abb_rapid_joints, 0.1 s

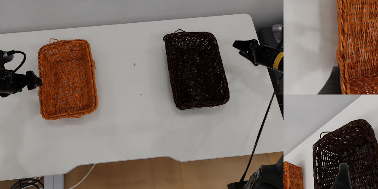R joints -34 131 -70 -90 -60 98, 458 -390 169, 69 56 -46, -5 -59 -80, 54. L joints 13 108 -61 -40 35 37, 393 310 177, 32 -28 -91, 1 -95 30, 69. Camera 10 -6 949, 37 -4 -93, -11 -99 0
T_ROB_R: MoveAbsJ [-33.9,131.2,-69.5,-90.1,-60.5,97.7], vmax, fine, tool0;
T_ROB_R: g_MoveTo 54.3;
T_ROB_L: MoveAbsJ [13.0,107.8,-60.6,-39.7,34.8,37.3], vmax, fine, tool0;
T_ROB_L: g_MoveTo 69.1;

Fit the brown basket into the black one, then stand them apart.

Stop;
